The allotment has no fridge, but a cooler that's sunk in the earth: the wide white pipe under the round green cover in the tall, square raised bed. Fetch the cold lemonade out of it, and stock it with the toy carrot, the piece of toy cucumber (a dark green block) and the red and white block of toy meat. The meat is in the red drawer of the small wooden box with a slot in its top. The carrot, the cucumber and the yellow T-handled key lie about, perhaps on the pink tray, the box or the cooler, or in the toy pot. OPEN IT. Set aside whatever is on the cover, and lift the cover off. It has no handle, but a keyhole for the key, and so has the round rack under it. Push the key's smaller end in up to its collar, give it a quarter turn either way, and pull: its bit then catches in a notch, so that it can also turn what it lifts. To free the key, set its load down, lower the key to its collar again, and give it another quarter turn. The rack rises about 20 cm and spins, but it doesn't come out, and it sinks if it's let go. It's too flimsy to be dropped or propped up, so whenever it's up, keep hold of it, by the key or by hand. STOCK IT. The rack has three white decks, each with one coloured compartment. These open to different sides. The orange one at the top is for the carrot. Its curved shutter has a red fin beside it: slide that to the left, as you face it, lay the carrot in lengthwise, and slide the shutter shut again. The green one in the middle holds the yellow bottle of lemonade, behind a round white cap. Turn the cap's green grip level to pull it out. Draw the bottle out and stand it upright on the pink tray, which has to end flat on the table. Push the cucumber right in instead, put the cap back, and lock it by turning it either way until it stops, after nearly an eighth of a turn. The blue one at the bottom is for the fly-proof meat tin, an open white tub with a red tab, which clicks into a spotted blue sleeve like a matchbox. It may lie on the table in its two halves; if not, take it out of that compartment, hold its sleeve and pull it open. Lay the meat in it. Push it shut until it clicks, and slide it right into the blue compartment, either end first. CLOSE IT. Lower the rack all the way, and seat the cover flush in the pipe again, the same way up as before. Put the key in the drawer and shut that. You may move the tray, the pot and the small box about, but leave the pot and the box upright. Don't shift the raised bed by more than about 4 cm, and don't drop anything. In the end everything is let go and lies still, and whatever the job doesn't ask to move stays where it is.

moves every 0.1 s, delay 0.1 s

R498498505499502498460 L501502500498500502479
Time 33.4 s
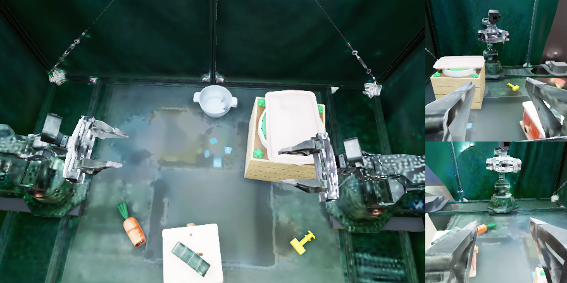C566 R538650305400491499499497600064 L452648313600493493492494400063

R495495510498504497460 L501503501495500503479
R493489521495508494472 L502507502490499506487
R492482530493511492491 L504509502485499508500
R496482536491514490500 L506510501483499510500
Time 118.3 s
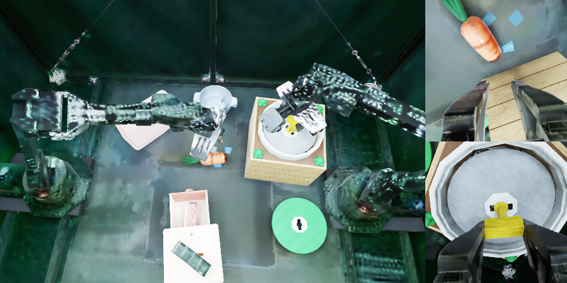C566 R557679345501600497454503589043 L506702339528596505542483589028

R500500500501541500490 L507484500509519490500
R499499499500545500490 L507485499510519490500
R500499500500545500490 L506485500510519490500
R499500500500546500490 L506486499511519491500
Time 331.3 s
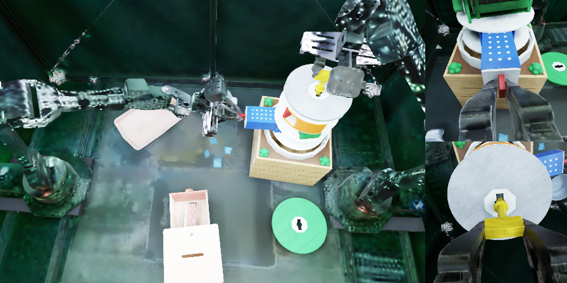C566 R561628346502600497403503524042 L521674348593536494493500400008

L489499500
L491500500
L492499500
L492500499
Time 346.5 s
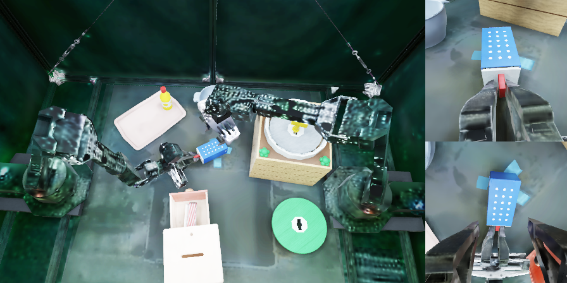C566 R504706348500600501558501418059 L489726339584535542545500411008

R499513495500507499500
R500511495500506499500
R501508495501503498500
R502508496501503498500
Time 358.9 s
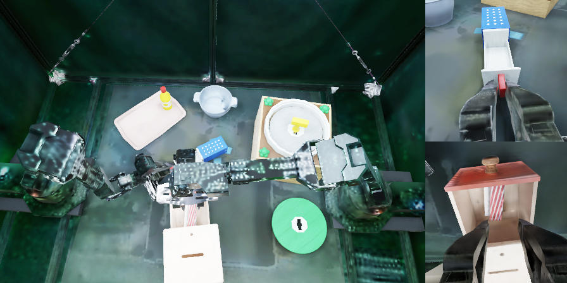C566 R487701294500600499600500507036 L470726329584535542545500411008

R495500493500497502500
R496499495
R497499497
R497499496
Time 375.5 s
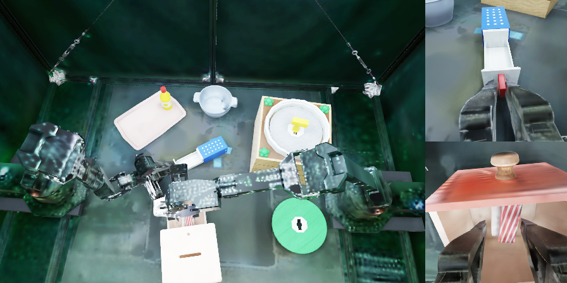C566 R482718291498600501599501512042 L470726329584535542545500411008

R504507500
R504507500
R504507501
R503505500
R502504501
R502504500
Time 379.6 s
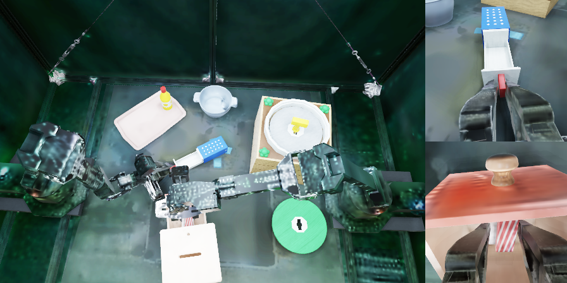C566 R483722291500600501599500512034 L470726329584535542545500411008

R499499500500500500467
hold
hold
hold
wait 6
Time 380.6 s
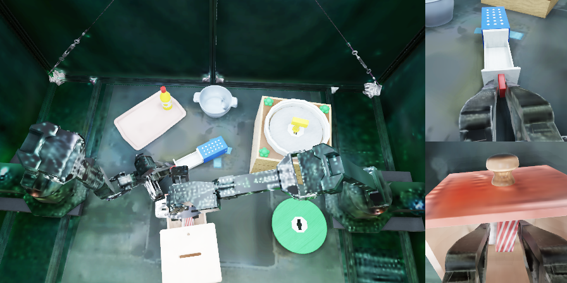C566 R483722291501600501599499512034 L470726329584535542545500411008

R500499501
R500499501500498500490
R499497503501497499490
R499494505501496498490
R499491504502496498490
R498488504501497499490
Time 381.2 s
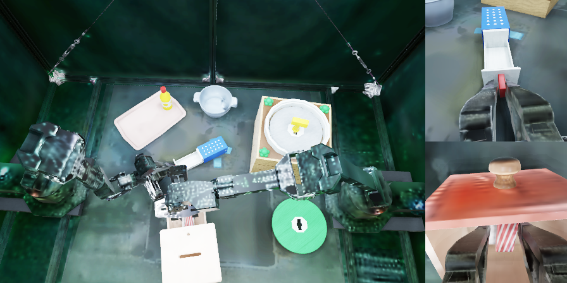C566 R483722292503600502599497515034 L470726329584535542545500411008

R498485501
R499483500
R499482500
R499479499
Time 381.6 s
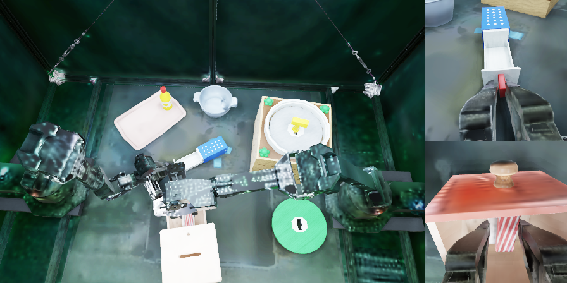C566 R483719293505600502598495517034 L470726329584535542545500411008

R498476499
R497474499
R498470499
R497464498500499503490
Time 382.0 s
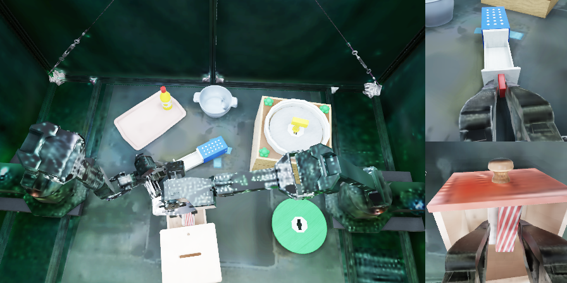C566 R483715293506600503598494517034 L470726329584535542545500411008

R498461498500499503490
R498459499500499503490
R498459499500499504490
R498459498500499504490
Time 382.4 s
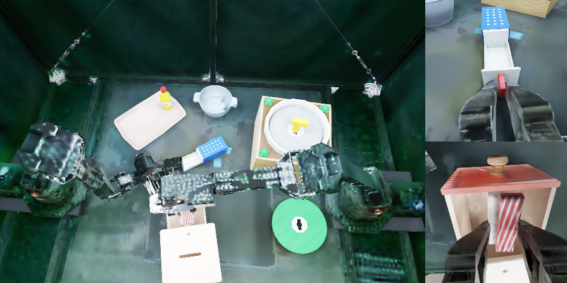C566 R483708293506600503598493517034 L470726329584535542545500411008

R499466498500499503490
R499471498500499503490
R499478498500499503490
R499482499500499503490
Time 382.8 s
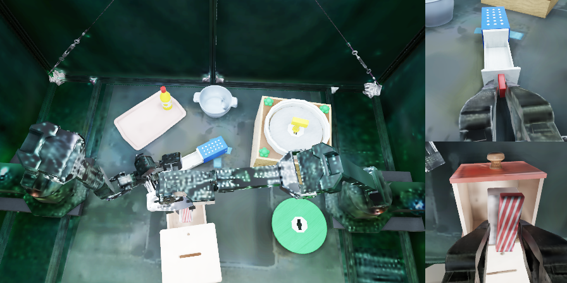C566 R483701293506600503598494517034 L470726329584535542545500411008

R499485499500499503490
R499487498499499503490
R499487498499499503490
R499487499500500503490
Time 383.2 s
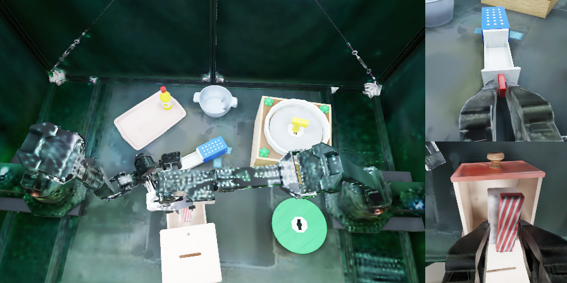C566 R483700293506600503598494517034 L470726329584535542545500411008

R499489498
R500492498
R500496500
hold
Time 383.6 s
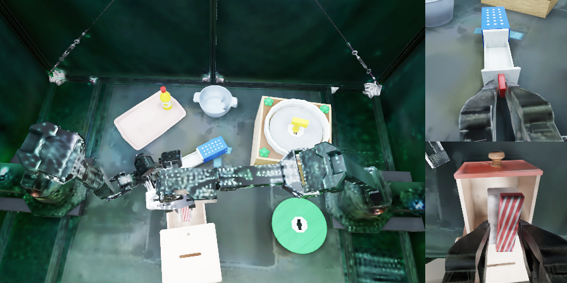C566 R482697293504600503598496517034 L470726329584535542545500411008

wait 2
R500499503500502500490
R500497506500505500490
R500493514500511500490
R499489521500516500490
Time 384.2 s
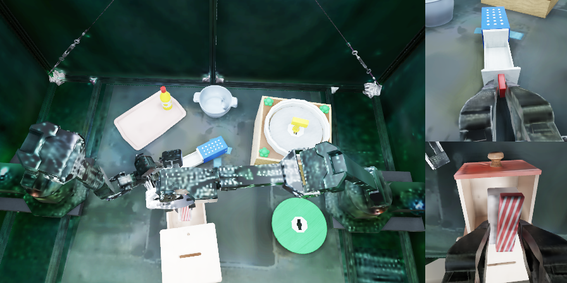C566 R483697293504600503599496514034 L470726329584535542545500411008

R499489526499520500490
R499491528499521500490
R499494528499521500490
R499495528500520501490
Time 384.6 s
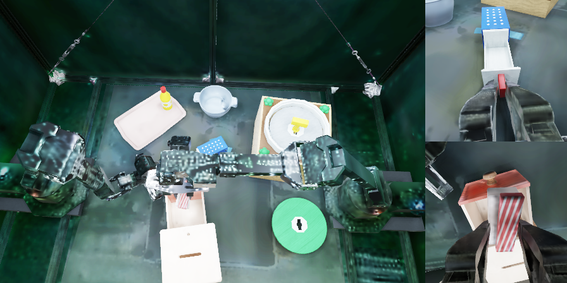C566 R482693302505600502599496491034 L470726329584535542545500411008

R500498527500521501490
R500500527500521500490
R501506527499521499490
R500509528499521499490
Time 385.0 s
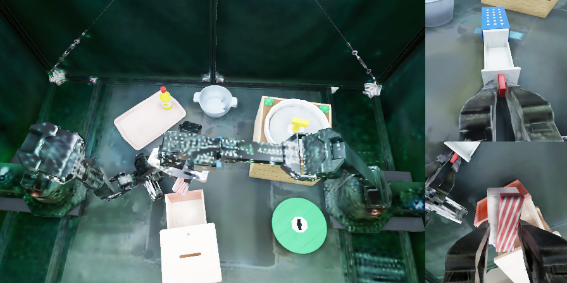C566 R482692311503600501594497465034 L470726329584535542545500411008

R501513528499521499490
R502519528499520498490
R502522527499520498490
R502525527499521498490
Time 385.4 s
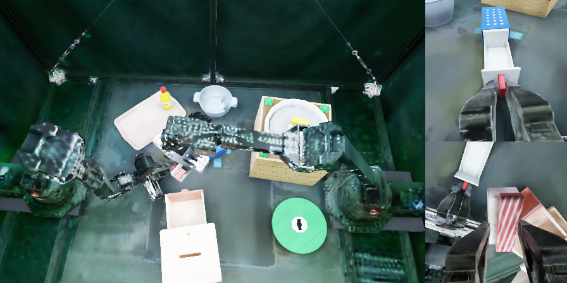C566 R482694320502600500582498443034 L470726329584535542545500411008

R502529526499521497490
R502532526499520497490
R503529518499513496490
R503530514499510496490
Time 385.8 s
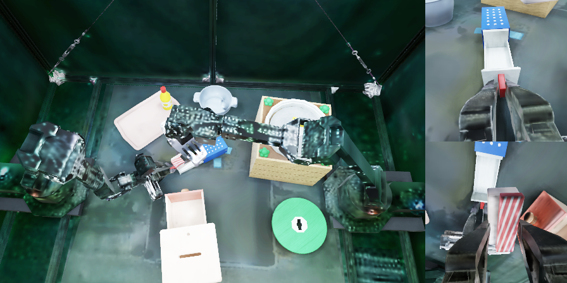C566 R482698330501600500566499424034 L470726329584535542545500411008

R504530511499509496490
R504530510499509496490
R505525509499507496490
R505525507499505496490
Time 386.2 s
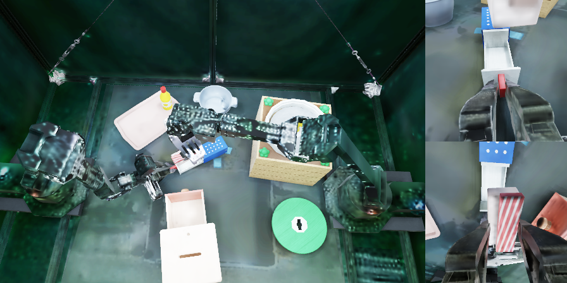C566 R481703333501600500558499418034 L470726329584535542545500411008

R504525503498503496490
R504525502498502497490
R504524502498502497490
R505523502499502496490
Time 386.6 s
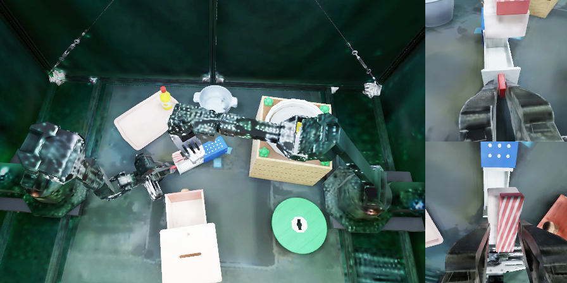C566 R481706334501600499555499417034 L470726329584535542545500411008

R505521502499502496490
R505523501499501496490
R505521500499501496490
R506518501499501496490
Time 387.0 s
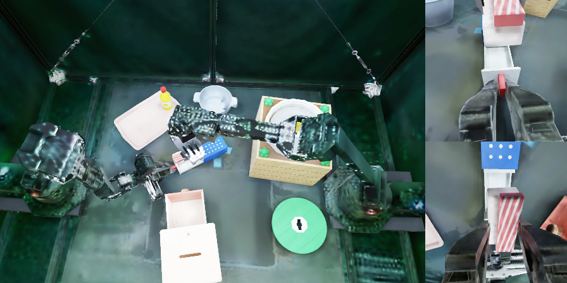C566 R481708335501600499554499416034 L470726329584535542545500411008

R505516501499501496490
R505515501499501496490
R505516501499501496490
R505516500499500496490
R504511502
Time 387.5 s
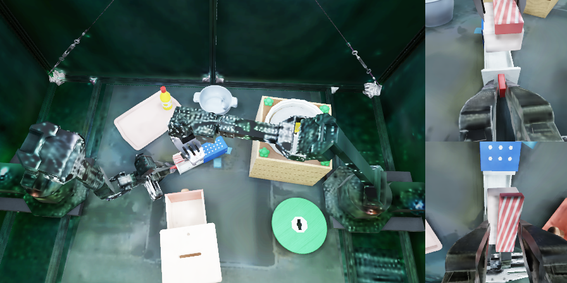C566 R482710334502600499554498416034 L470726329584535542545500411008

R503507501
R502504501
hold
hold
